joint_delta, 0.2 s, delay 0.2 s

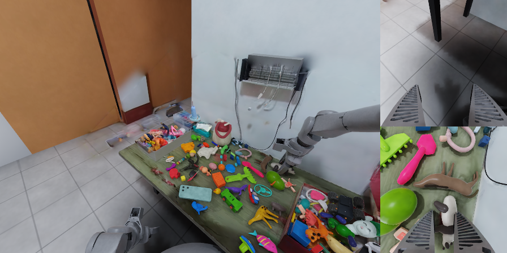R joints 45 -46 -142 -58 55 -16 35, 621 -463 25, 26 -2 -97, 86 -45 24, 46. L joints 71 2 -2 -107 -1 57 -2, 403 249 -169, 48 0 -88, 0 -100 0, 119. Base. Camera 40 24 670, 84 0 -54, 0 -100 0

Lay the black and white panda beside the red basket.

R505497499493499500501494 B500500500
